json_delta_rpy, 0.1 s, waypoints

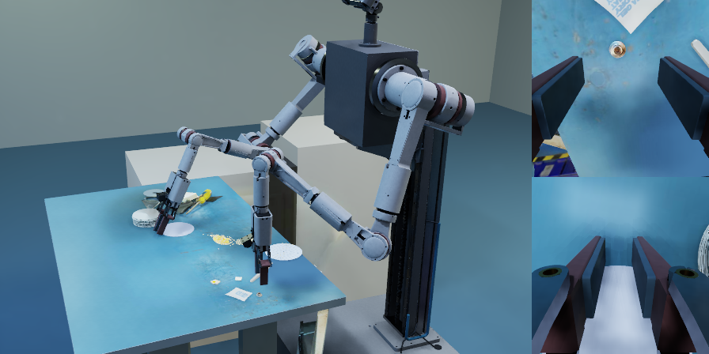R 633 -201 18, 44 8 -89, 18 -98 0, 20. L 448 279 59, 0 0 -100, -13 -99 0, 54. Camera 945 1676 883, -32 -88 -34, -94 34 0

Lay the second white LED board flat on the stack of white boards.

{"right": {"position": {"x": -21.6, "y": -2.8, "z": -1.1}, "rotation": {"roll": 0.0, "pitch": 0.6, "yaw": -0.5}, "grip": 0.26}, "left": {"position": {"x": 0.0, "y": 0.1, "z": -0.1}, "rotation": {"roll": 0.1, "pitch": 0.2, "yaw": -0.4}, "grip": 0.71}}
